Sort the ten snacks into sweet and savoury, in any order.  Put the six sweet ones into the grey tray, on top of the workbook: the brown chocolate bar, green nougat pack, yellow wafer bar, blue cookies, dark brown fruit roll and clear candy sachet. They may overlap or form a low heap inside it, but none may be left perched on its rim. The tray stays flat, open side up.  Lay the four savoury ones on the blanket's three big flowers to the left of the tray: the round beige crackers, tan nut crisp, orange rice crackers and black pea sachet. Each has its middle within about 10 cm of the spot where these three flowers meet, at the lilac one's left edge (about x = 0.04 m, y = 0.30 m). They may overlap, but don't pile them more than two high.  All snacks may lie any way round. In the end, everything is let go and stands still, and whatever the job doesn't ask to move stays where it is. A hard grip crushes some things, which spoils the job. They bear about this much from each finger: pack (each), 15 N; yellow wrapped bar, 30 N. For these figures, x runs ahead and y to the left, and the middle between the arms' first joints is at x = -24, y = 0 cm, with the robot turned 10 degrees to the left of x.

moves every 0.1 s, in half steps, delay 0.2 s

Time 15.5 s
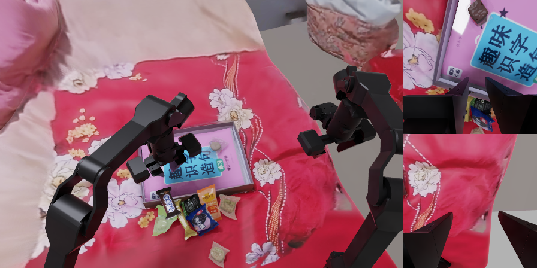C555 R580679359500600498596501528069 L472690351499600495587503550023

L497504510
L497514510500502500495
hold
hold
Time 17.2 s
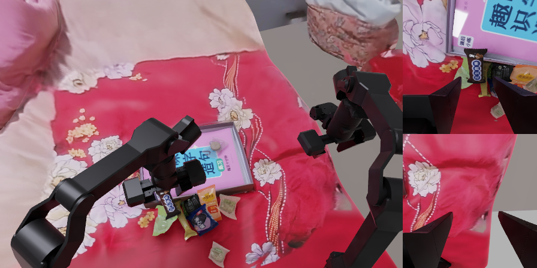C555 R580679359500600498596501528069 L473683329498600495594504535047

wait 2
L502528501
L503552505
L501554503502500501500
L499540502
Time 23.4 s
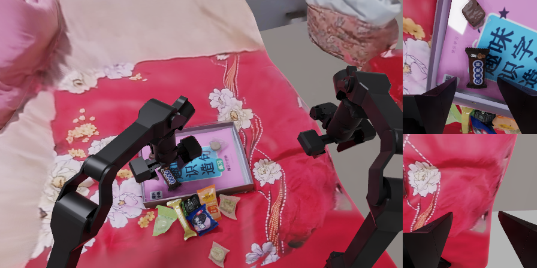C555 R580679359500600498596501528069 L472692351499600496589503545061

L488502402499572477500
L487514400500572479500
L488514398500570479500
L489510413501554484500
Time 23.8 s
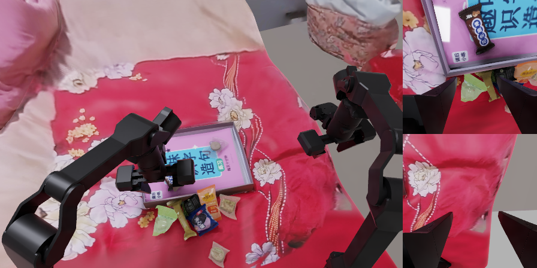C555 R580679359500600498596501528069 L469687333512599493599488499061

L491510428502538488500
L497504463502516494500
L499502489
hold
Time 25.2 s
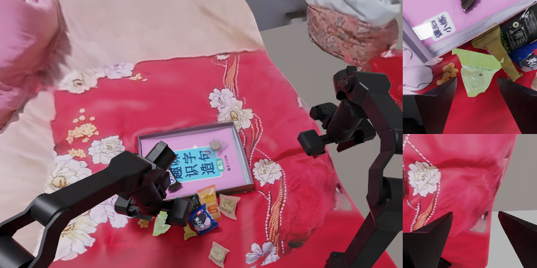C555 R580679359500600498596501528069 L469698319518598490594480473061

L500506500
hold
hold
hold
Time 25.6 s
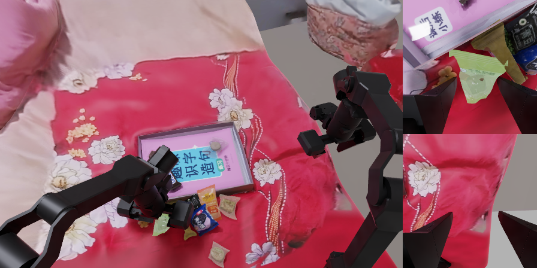C555 R580679359500600498596501528069 L470701319518598490594480473061

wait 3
L500500500500500500495
L500498500500500500495
L500500500500500500495
L500500500500500500495
L501500498500500500495
L500500500500500500495
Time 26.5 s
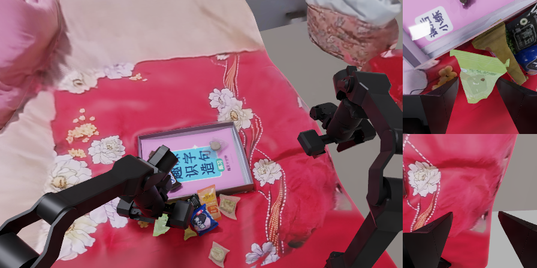C555 R580679359500600498596501528069 L470701319518598490594480473055

L501500498500500500508
hold
hold
hold
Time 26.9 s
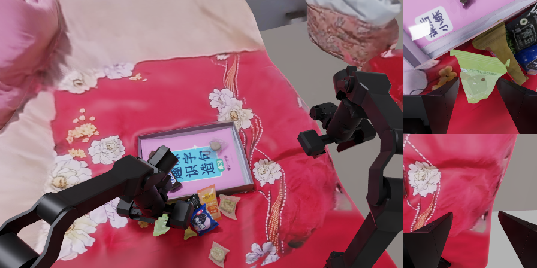C555 R580679359500600498596501528069 L470701319518598490594480473054

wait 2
L500470500
L500442500
L511412520503498503500
L519404539507496504500
L544432574513494506500
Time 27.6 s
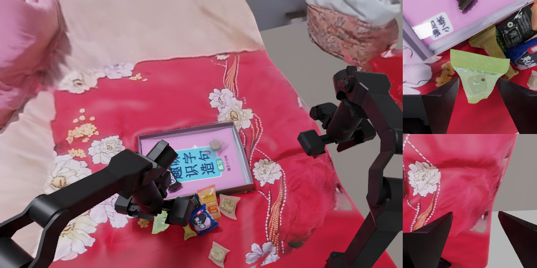C555 R580679359500600498596501528069 L470693319517598490594480473054

L557470599514492510500
L566492612514492510500
L563490614514490510500
L552526596515490507500
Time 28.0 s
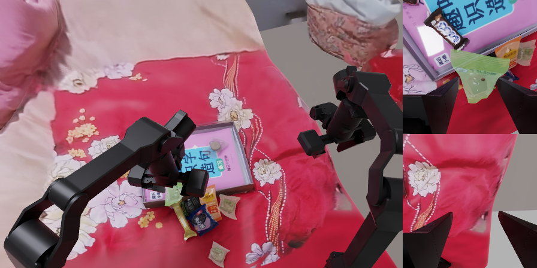C555 R580679359500600498596501528069 L480683335512599498596488476054

L545556577518494503500
L524572543508498502500
L508570515498498506500
L499552502
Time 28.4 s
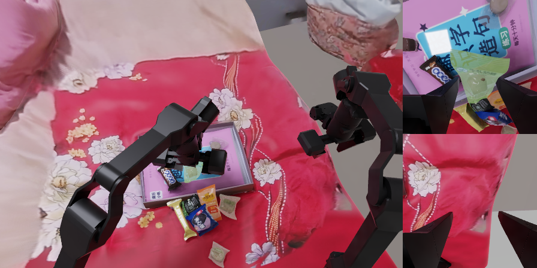C555 R580679359500600498596501528069 L490691352507599508598494480054

L500540500
L500518500
L499506502
hold
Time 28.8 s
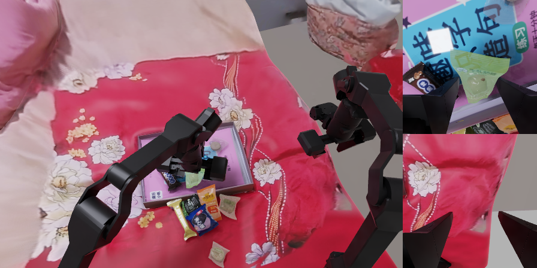C555 R580679359500600498596501528069 L490701352505600506598496480054

hold
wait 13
L501496498499500497514
L500496500500500500513
L498458499503498499507
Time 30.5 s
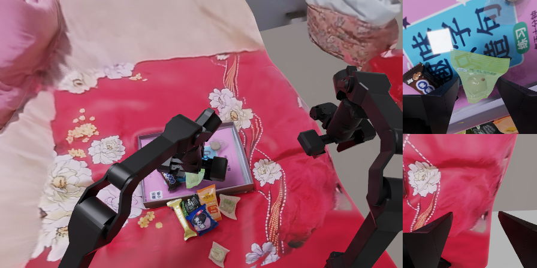C555 R580679359500600498596501528069 L490701353505600507598496480057

L499424497506496495500
L488424452496466501500
L476444407483440507500
L469484377479426508500
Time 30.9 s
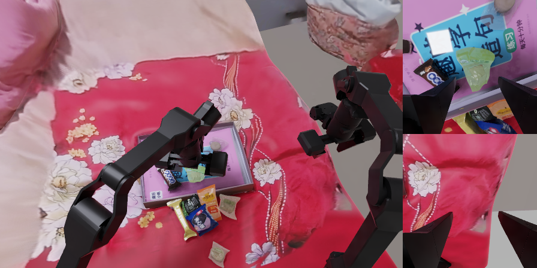C555 R580679359500600498596501528069 L489691352507599508599495485064

L467508370482426505500
L472516395489444503500
L478512416491460501500
L488504457496482501500
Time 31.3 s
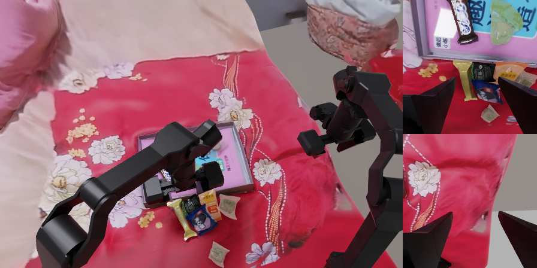C555 R580679359500600498596501528069 L484687329498600499595502532064

L494502486
hold
hold
hold
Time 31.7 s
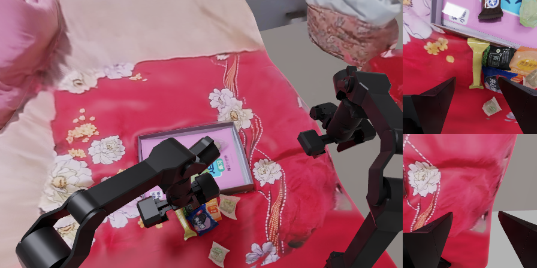C555 R580679359500600498596501528069 L482688321498600496590504544065

hold
L499524496500502500477
L499548491502506501477
L496554492502504501488
L499548497500500500509
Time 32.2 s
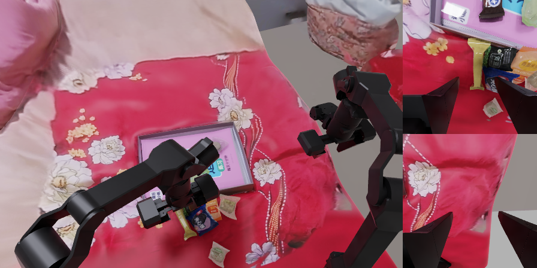C555 R580679359500600498596501528069 L481691320498600496590503543043

L500536500
L499530497
L501516498
L501506498
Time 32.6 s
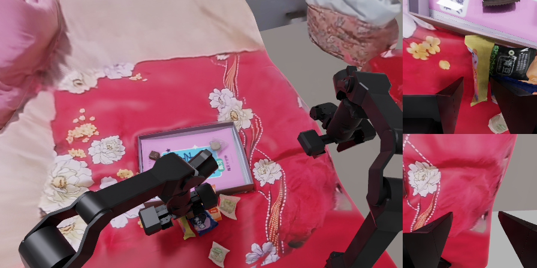C555 R580679359500600498596501528069 L481699320498600497591503542040

hold
hold
hold
hold
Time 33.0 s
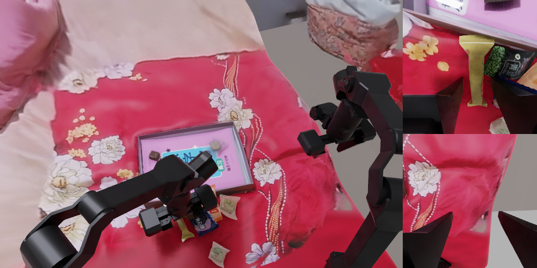C555 R580679359500600498596501528069 L481701320498600496591503542040

L500500500500500500495
L500502500500500500495
L500500500500500500494
L498502499499500502494
L500500500500500500494
